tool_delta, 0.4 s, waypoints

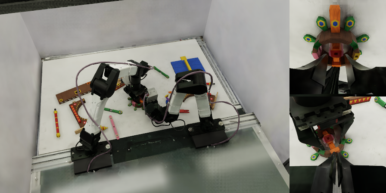R 4 1109 835, -38 23 90, 92 2 39, 0. L -31 1119 868, -4 100 3, 65 1 76, 40. Camera 1148, 0 78 62, 100 0 0

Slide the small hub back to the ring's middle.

R494500499501496497500 L504499500500503500501
